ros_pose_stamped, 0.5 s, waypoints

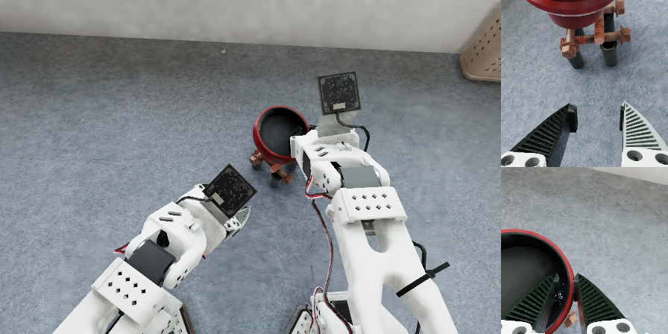R 254 -97 105, 74 7 -67, 15 -99 7, 3. L 157 14 71, 61 -36 -70, -65 -74 -18, 29. Camera 42 -2 451, 41 -1 -91, 3 -100 2
right_pose: {position: {x: 0.2539, y: -0.0974, z: 0.1049}, orientation: {x: 0.911, y: 0.083, z: 0.404, w: 0.001}}
right_gripper: {position: 0.0030}
left_pose: {position: {x: 0.1571, y: 0.0138, z: 0.0705}, orientation: {x: 0.851, y: -0.356, z: 0.383, w: 0.052}}
left_gripper: {position: 0.0294}

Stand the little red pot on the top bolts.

right_pose: {position: {x: 0.2540, y: -0.0973, z: 0.0963}, orientation: {x: 0.907, y: 0.086, z: 0.412, w: 0.002}}
right_gripper: {position: 0.0160}
left_pose: {position: {x: 0.1565, y: 0.0128, z: 0.0705}, orientation: {x: 0.850, y: -0.359, z: 0.382, w: 0.053}}
left_gripper: {position: 0.0301}
